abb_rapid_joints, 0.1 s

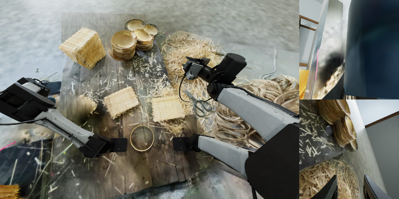R joints -12 81 40 23 -45 -77, 403 -192 282, 80 55 -21, 40 -25 88, 35. L joints 55 155 121 -33 -68 -3, 191 767 85, -67 65 -35, 54 11 -83, 8. Camera 57 7 631, 36 -1 -93, -1 -100 1
T_ROB_R: MoveAbsJ [-11.7,80.8,40.3,23.1,-45.0,-76.9], vmax, fine, tool0;
T_ROB_R: g_MoveTo 34.5;
T_ROB_L: MoveAbsJ [54.6,155.4,120.8,-32.8,-67.6,-3.4], vmax, fine, tool0;
T_ROB_L: g_MoveTo 7.7;

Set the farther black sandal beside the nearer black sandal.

T_ROB_R: g_MoveTo 35.3;
T_ROB_L: MoveAbsJ [54.6,155.7,119.8,-32.8,-67.4,-3.6], vmax, fine, tool0;
T_ROB_L: g_MoveTo 0.0;
